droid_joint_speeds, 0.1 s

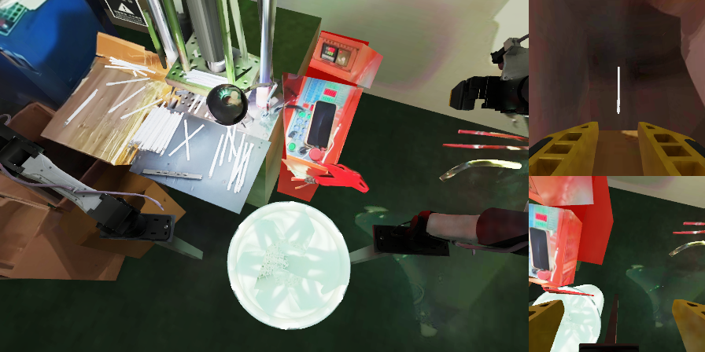R joints -13 76 97 -84 -6 -11, 269 -445 302, 47 1 -88, -1 -100 -1, 94. L joints 63 160 114 -20 1 0, 263 913 -155, 18 35 -92, 89 -46 0, 33. Camera -146 20 838, 36 2 -93, 5 -100 0

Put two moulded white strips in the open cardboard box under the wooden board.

[0.00, 0.00, 0.00, 0.00, 0.00, 0.00, 0.00, 0.00, -0.44, -0.09, -0.34, 0.00, 0.00, 0.65]
